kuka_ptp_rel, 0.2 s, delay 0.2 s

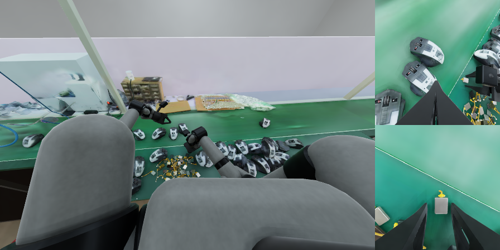R joints 3 -1 -35 -102 -4 84 0, 451 38 7, 24 16 -96, 56 -83 0, 35. L joints -19 36 -10 -96 20 57 -56, 575 182 139, 25 -67 -70, -64 -65 40, 0. Torso joints 663. Base. Camera 64 61 636, 70 0 -72, 1 -100 1

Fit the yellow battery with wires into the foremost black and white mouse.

R: PTP_REL {A1 0.21, A2 0.00, A3 0.00, A4 -0.49, A5 0.00, A6 0.18, A7 0.00}
R: GRIP(34.2)
